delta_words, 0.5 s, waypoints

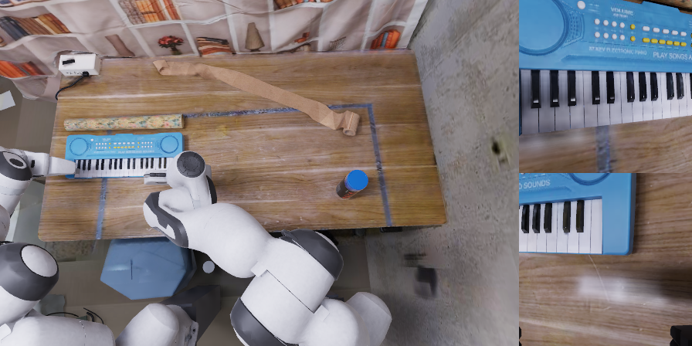R -263 1009 249, -36 93 7, 93 35 7, 78. L -626 1003 278, 38 92 11, 92 -38 -4, 77. Camera 1152, 1 96 27, 100 -1 0

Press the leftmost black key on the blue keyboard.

R open 1 L right 8 up 6 near 16 tipnear 1 ccw 2 tipleft 1 open 1
